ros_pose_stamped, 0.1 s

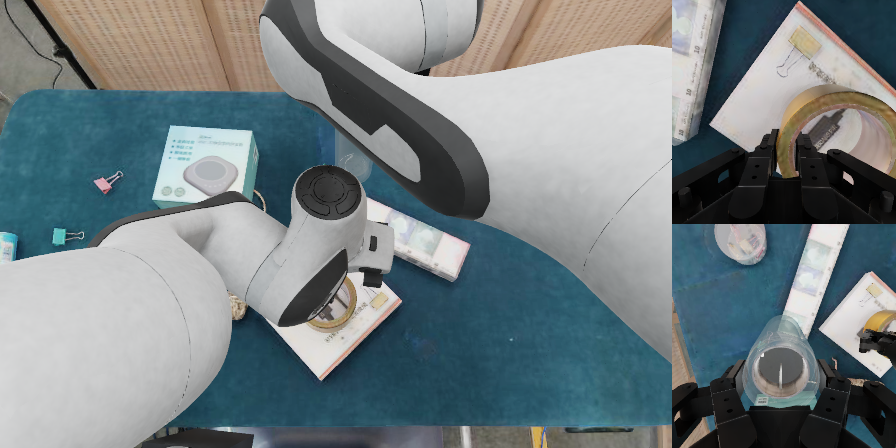R 560 8 308, 1 -2 -100, -100 4 -1, 60. L 370 26 100, -1 -1 -100, -100 4 1, 14. Camera 177 11 835, 36 2 -93, 10 -100 2
right_pose: {position: {x: 0.5603, y: 0.0078, z: 0.3084}, orientation: {x: 0.693, y: -0.721, z: 0.010, w: 0.003}}
right_gripper: {position: 0.0598}
left_pose: {position: {x: 0.3697, y: 0.0259, z: 0.0999}, orientation: {x: 0.692, y: -0.722, z: 0.002, w: 0.007}}
left_gripper: {position: 0.0138}

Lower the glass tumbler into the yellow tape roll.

right_pose: {position: {x: 0.5482, y: 0.0058, z: 0.3196}, orientation: {x: 0.700, y: -0.714, z: -0.002, w: 0.002}}
right_gripper: {position: 0.0196}
left_pose: {position: {x: 0.3759, y: 0.0230, z: 0.1043}, orientation: {x: 0.700, y: -0.714, z: 0.002, w: 0.001}}
left_gripper: {position: 0.0000}
